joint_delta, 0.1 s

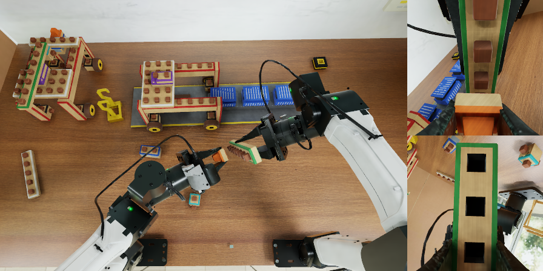R joints 11 89 72 -69 -58 66, 247 -53 222, -13 83 -54, -83 -39 -39, 31. L joints -36 54 19 25 25 28, 224 5 218, 49 -86 -15, -82 -40 -39, 30. Camera 60 36 785, 36 1 -93, 0 -100 -1

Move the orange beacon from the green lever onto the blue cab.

R501504507495496495469 L497501505499503501470
